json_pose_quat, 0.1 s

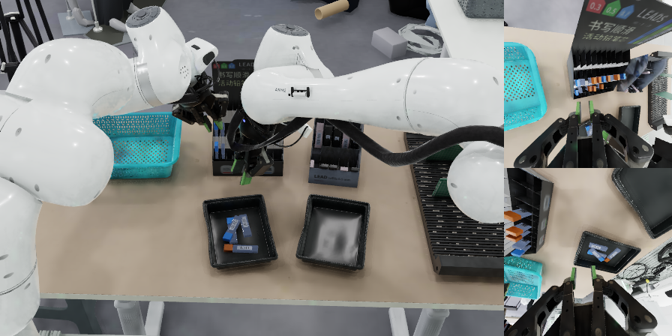R 497 100 123, -8 26 -96, -86 -51 -7, 29. L 626 169 155, 26 -32 -91, -3 -94 33, 17. Camera -405 53 968, 74 2 -68, 3 -100 0
{"right": {"position": [0.497, 0.100, 0.123], "rotation": [0.095, -0.863, 0.486, 0.099], "gripper": 0.029}, "left": {"position": [0.626, 0.169, 0.155], "rotation": [0.166, 0.978, 0.004, 0.130], "gripper": 0.017}}

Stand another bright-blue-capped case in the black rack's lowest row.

{"right": {"position": [0.484, 0.104, 0.111], "rotation": [0.073, -0.903, 0.417, 0.079], "gripper": 0.030}, "left": {"position": [0.616, 0.172, 0.167], "rotation": [0.245, 0.964, -0.004, 0.106], "gripper": 0.027}}
